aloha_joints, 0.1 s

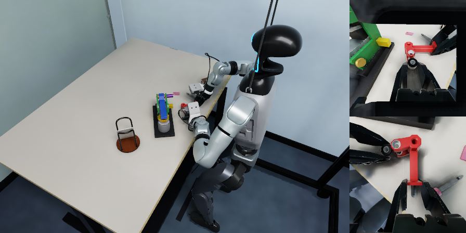R joints -39 -56 35 -25 73 72 -14, 254 -87 21, 33 36 -87, 74 -67 0, 24. L joints -24 42 -61 -21 -38 13 23, 254 -4 26, 68 -61 -40, -67 -74 -1, 22. Camera -94 711 843, 35 -59 -73, -86 -52 1
[-0.421, 0.739, -1.069, -0.361, -0.667, 0.220, 0.394, 0.26, -0.675, -0.969, 0.615, -0.431, 1.275, 1.253, -0.240, 0.29]

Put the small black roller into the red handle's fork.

[-0.428, 0.725, -1.065, -0.343, -0.670, 0.221, 0.394, 0.00, -0.675, -0.969, 0.615, -0.431, 1.275, 1.253, -0.240, 0.00]
